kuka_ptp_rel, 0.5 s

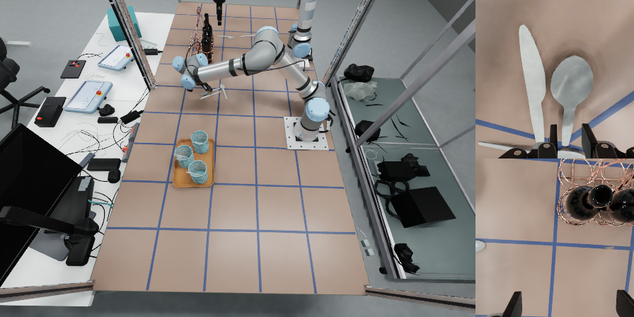R joints 91 -84 85 -95 -93 -4, 556 -245 325, 3 -4 -100, 7 -100 4, 88. L joints -100 -141 -62 -94 69 -36, 617 32 28, -50 -29 -82, 51 -86 0, 27. Camera 449 1137 1026, -3 -49 -87, -100 -1 4

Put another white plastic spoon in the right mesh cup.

L: PTP_REL {A1 0.20, A2 -0.56, A3 0.46, A4 0.04, A5 0.09, A6 0.22}
L: GRIP(21.3)
